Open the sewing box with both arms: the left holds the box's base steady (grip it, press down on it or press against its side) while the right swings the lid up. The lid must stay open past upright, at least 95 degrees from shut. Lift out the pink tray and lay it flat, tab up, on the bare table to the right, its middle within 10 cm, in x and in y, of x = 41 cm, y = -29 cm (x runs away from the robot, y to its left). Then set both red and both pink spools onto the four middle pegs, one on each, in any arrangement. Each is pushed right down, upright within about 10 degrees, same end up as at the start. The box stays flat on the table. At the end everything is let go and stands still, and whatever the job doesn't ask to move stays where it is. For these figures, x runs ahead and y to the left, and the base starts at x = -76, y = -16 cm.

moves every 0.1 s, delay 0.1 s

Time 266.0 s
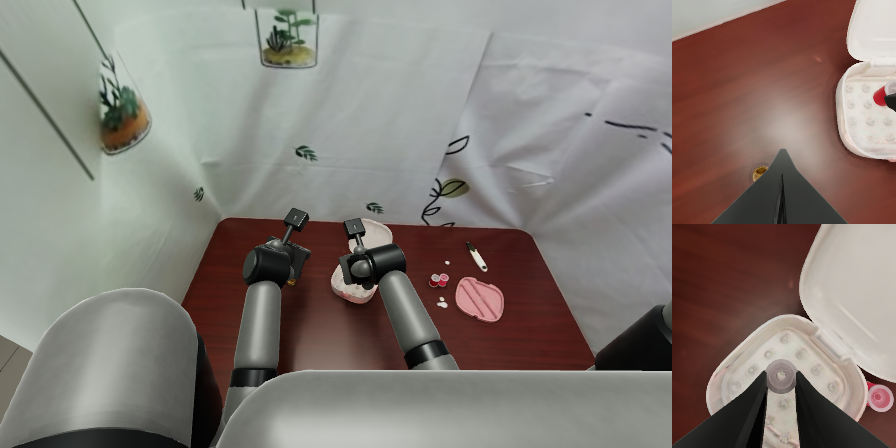C546 R509661364482581555595500530019e543607262 L478649364531576557588499452000e470611252

R503509502
R504505503
R502506501
R502507501
R503510500
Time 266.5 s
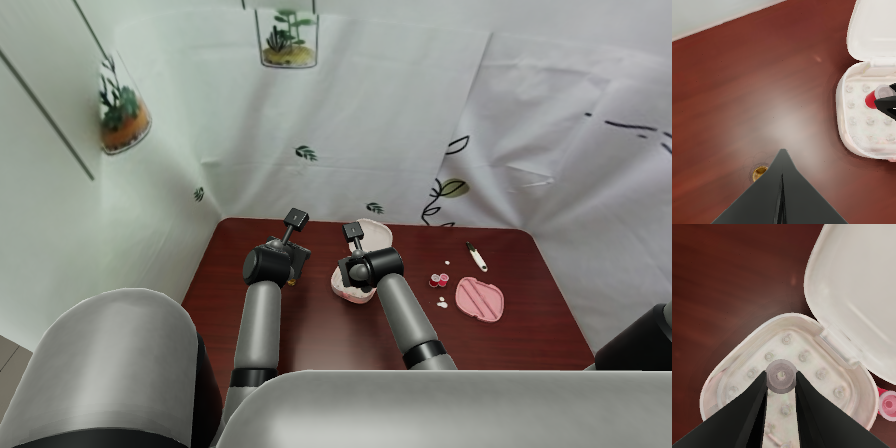C546 R509664365482581555595500530019e543607262 L478649364531576557588499452000e470611252

R503508500
R503504500
R502502500
R503502500
R503502500
R503502500
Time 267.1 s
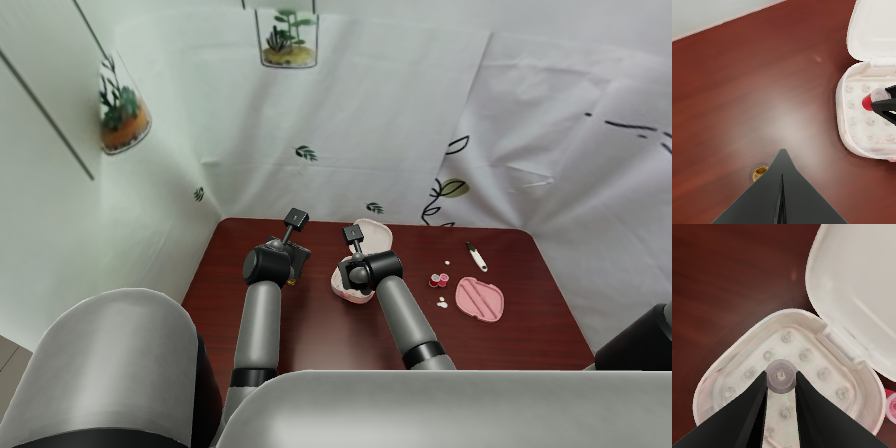C546 R510666365483582555595500530019e543607263 L478649364531576557588499452000e470611252

R502502500
hold
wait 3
R500504500
R500507499
R500509499
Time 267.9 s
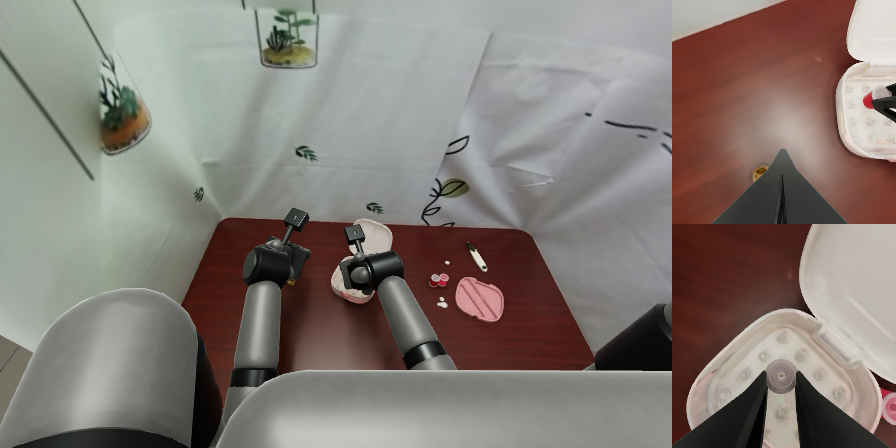C546 R510667365483581556596500530019e543607263 L478649364531576557588499452000e470611252

R500507499
R500504499
hold
hold
hold
R499501500500499500514
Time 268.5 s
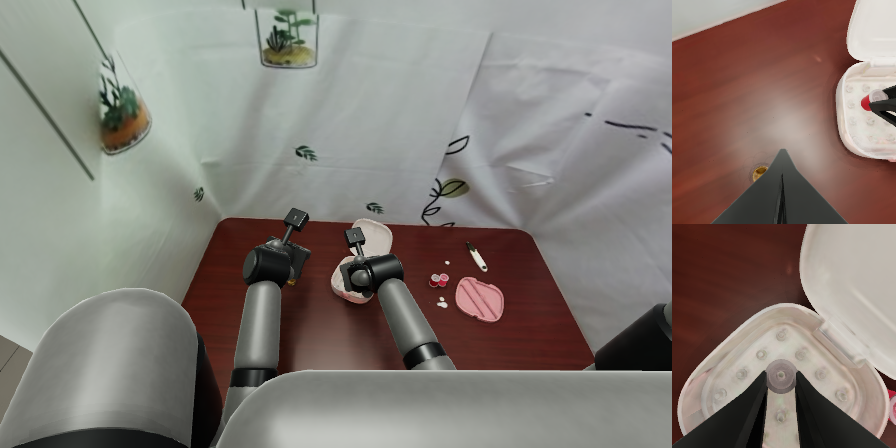C546 R510668365483581555596500530019e543607263 L478649364531576557588499452000e470611252

R499501500500499500508
hold
hold
hold
hold
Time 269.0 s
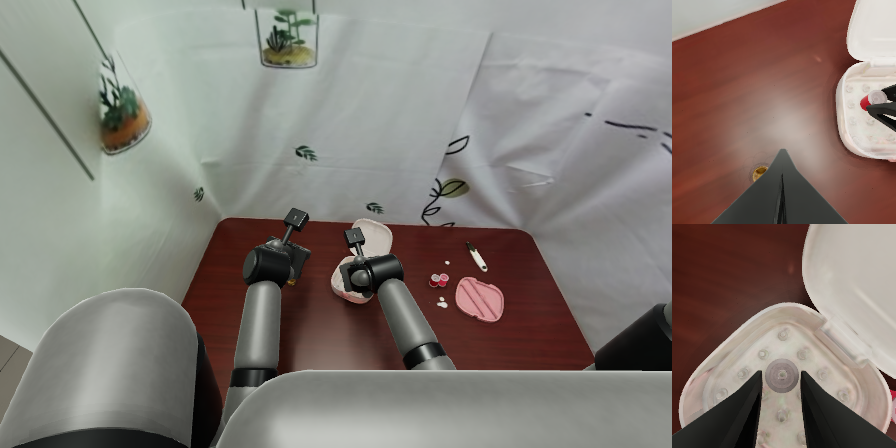C546 R510668365482582555595500530027e544607263 L478649364531576557588499452000e470611252

hold
R500484501
R500468500
R506465501501495500514
R513475499500489498514
R526492496498485496508
R529500497498483496500
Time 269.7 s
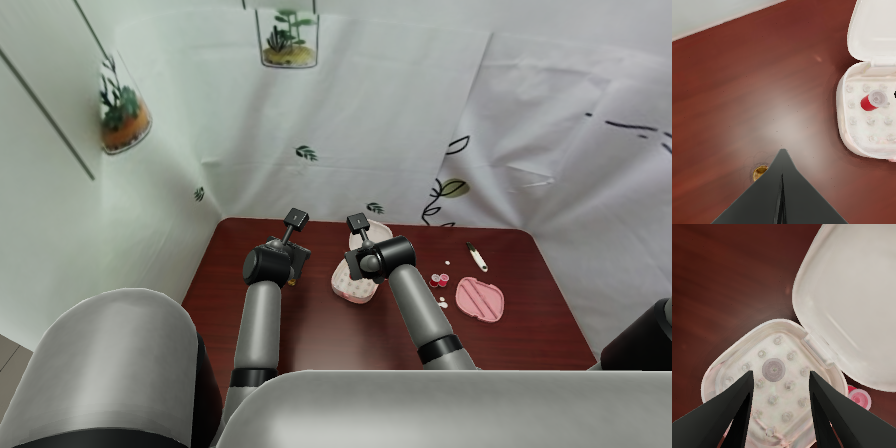C546 R515656365477582553591498542040e553606264 L478649364531576557588499452000e470611252

R529503496498481496500
R529502497498481496500
R529500498499481496500
R528499499499481496500
R528500497498482496500
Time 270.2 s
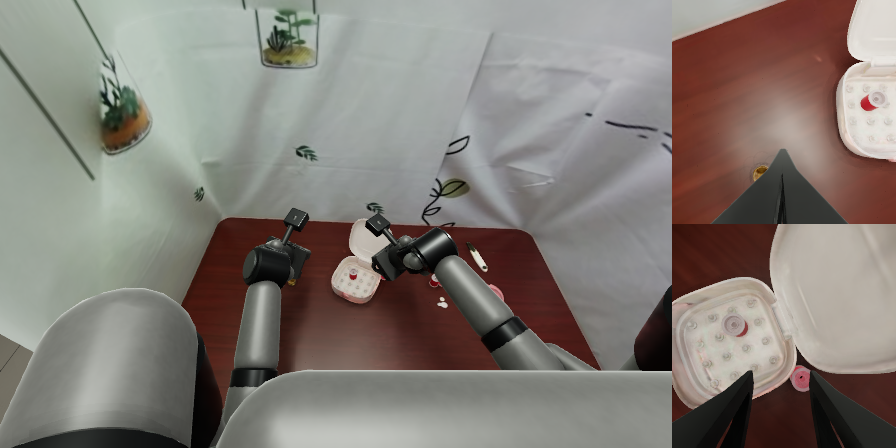C546 R527656364467584542575496566040e574600268 L478649364531576557588499452000e470611252

R529500497498482496500
R530502497498482496500
R530503496498482496500
R530502497498482496500
R530502497498482496500
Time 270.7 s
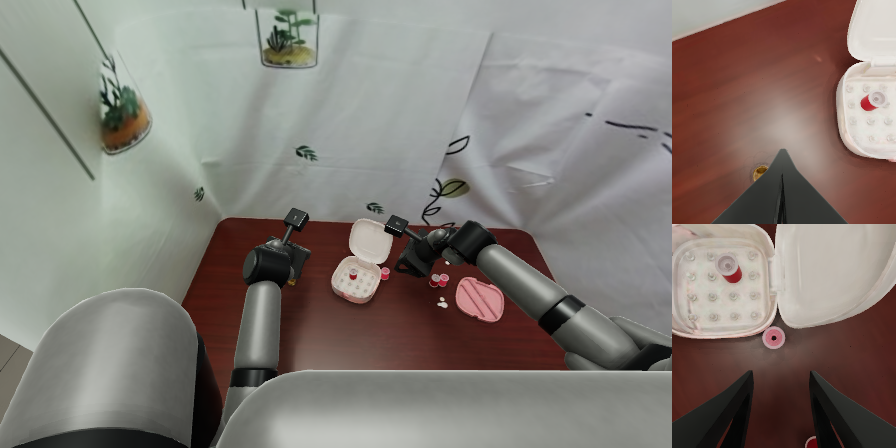C546 R540656363459587528549495587040e591589272 L478649364531576557588499452000e470611252

R531502498498482496500
R530502497498482496500
R529502497498482496500
R528501497498482496500
R529501497498482496500
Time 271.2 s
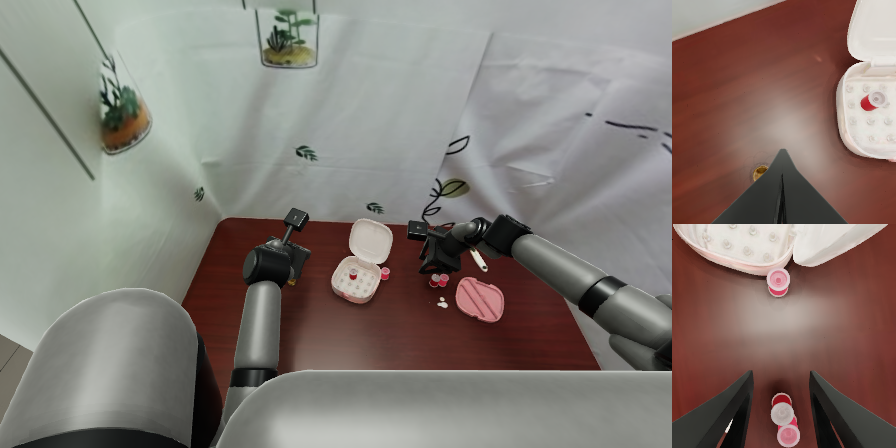C546 R555656362458590509514497599040e598579276 L478649364531576557588499452000e470611252

R529501498499482497500
R527501499499484497500
R524500501499487497500
R518498502499489498500
R508502502500493500500
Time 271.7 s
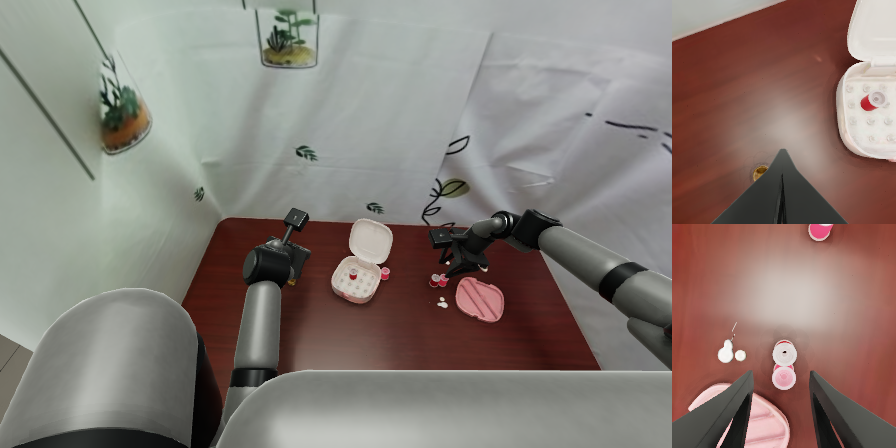C546 R568657360462592495486500599040e598575279 L478649364531576557588499452000e470611252

R504506502500496500500
R501508501
R501506501500498500500
R501504502501497500500
R503505502500497500500
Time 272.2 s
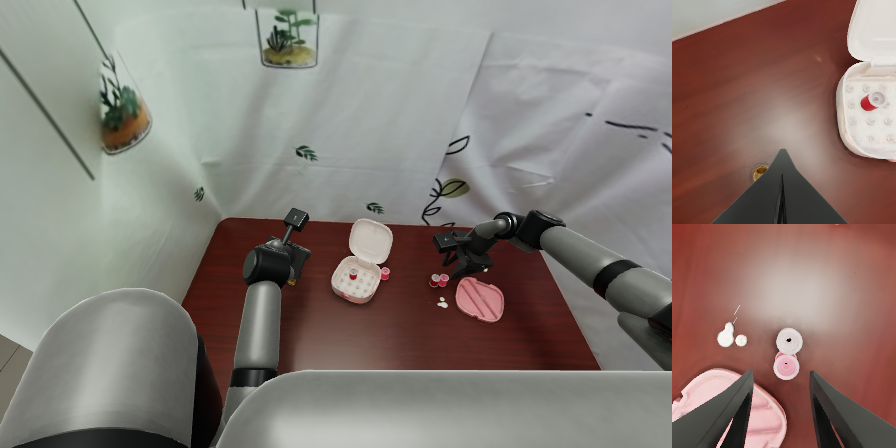C546 R571660360463593493481500598040e596575282 L478649364531576557588499452000e470611252

R502506502
R499503502
R497500502
R498499502
R498499502
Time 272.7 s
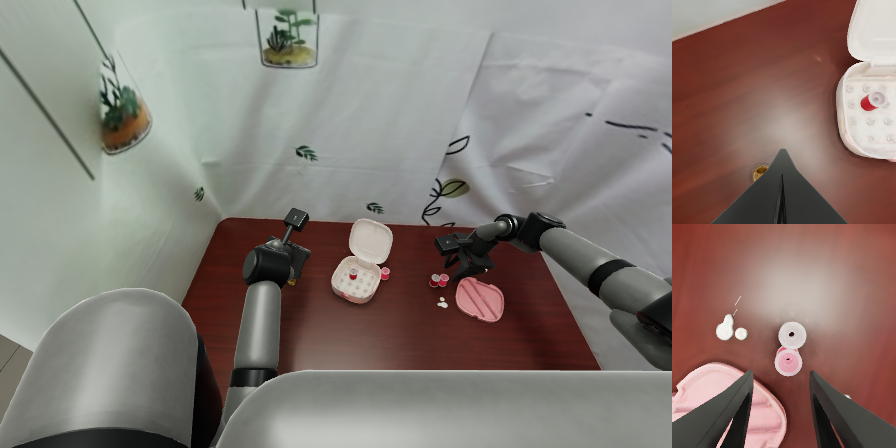C546 R571662360463593492479500598040e594576283 L478649364531576557588499452000e470611252

R498499502
R498499502
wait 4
R498507500
R497511501
R496513500
R497511501
R498509502
R499508501
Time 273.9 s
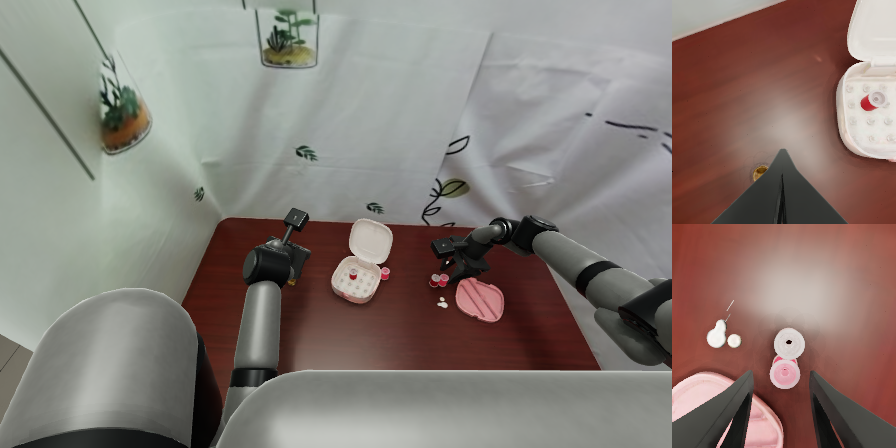C546 R570666360463592491479501598040e591577285 L478649364531576557588499452000e470611252

R499507501
R500508501
R500507501
R499504501
R499501502
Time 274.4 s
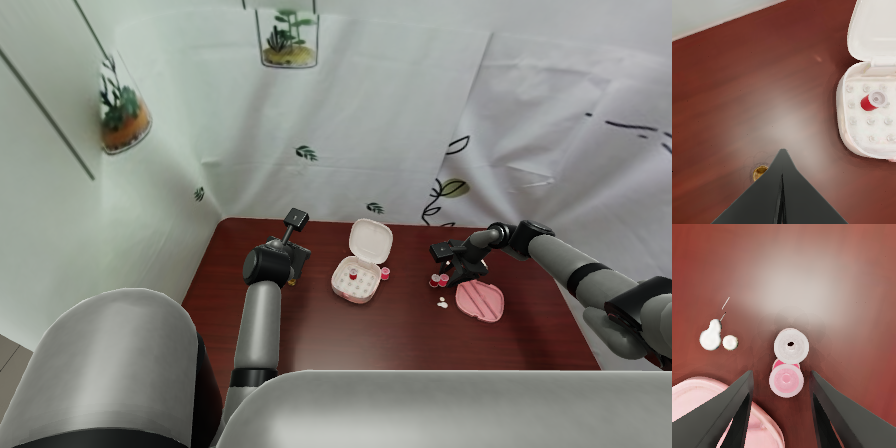C546 R570669360463592491479501598040e589578286 L478649364531576557588499452000e470611252

R501500502
hold
hold
hold
hold
